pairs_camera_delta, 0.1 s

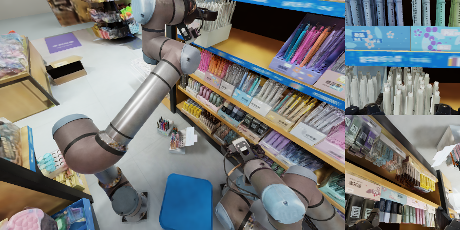R 286 120 605, 6 -33 94, -100 3 7, 88. L 149 -407 536, 77 -34 54, 62 58 -52, 67. Camera 966, -3 -65 -76

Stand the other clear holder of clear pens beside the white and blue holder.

R: grip=+1 | L: position x=+16 y=-9 z=+9 rotation rx=+0.0 ry=-0.1 rz=+0.1 grip=-40
